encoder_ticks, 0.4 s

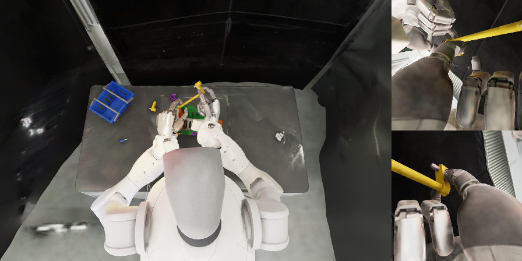R joints 29 -20 45 97 -30 -50 17, 545 -34 296, 68 56 47, -71 35 61, 16, tips -45 -81 196, -43 -105 196, -25 -77 96, -5 -80 91, 13 -87 82. L joints 20 -29 45 102 -127 -44 -24, 493 47 246, 73 -66 -19, 66 60 45, 23, tips -44 79 195, -43 110 194, -25 77 98, -4 79 93, 14 85 83. Camera 47 2 1210, 32 -1 -95, -3 -100 0
2381,1823,2559,3154,1703,1483,2240,16,-45,-81,196,-43,-105,196,-25,-77,96,-5,-80,91,13,-87,82,2281,1720,2559,3207,598,1553,1776,23,-44,79,195,-43,110,194,-25,77,98,-4,79,93,14,85,83

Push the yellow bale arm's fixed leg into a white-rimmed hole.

2381,1823,2559,3154,1703,1483,2240,0,-45,-81,196,-43,-105,196,-25,-77,96,-5,-80,91,13,-87,82,2246,1733,2599,3221,587,1577,1799,26,-44,80,194,-43,109,194,-25,77,98,-4,79,93,14,85,83
